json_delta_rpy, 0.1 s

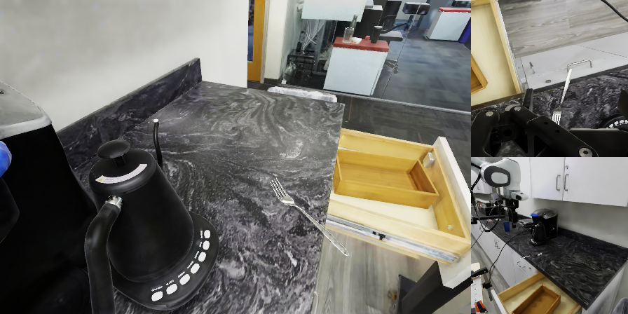R 359 139 325, -4 21 -98, 8 98 20, 88. Camera 480 534 391, 41 -66 -63, -85 -53 -1

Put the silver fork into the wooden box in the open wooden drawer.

{"arm": {"position": {"x": 16.1, "y": 8.7, "z": -19.2}, "rotation": {"roll": -1.4, "pitch": -0.1, "yaw": -1.1}}}
